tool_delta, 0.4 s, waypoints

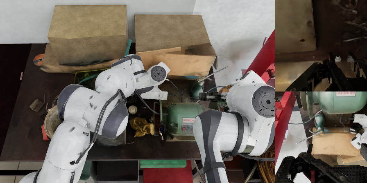R 276 754 392, 0 87 49, -100 -2 3, 88. L 53 1131 689, -7 90 44, -100 -9 1, 31. Camera 1159, -1 88 48, 100 1 0

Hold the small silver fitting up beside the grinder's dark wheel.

L498499504500496499501
